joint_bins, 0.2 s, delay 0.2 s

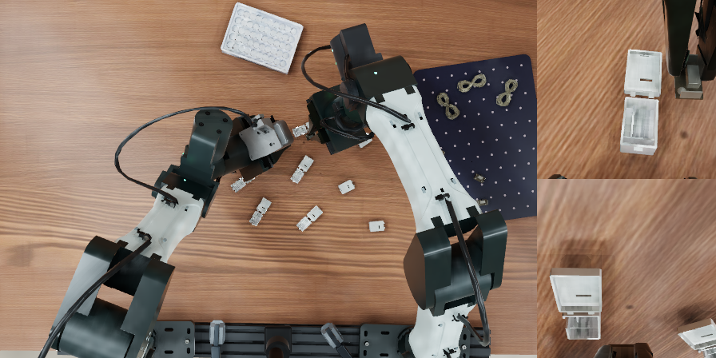R joints 19 133 105 -69 -23 82, 377 -57 43, -22 37 -90, -90 -43 4, 10. L joints -22 116 47 25 35 26, 372 8 28, 35 -73 -59, -89 -45 2, 34. Camera 294 17 894, 0 1 -100, 2 -100 -1

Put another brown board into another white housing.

128 128 128 128 128 128 16 128 128 127 129 127 127 90
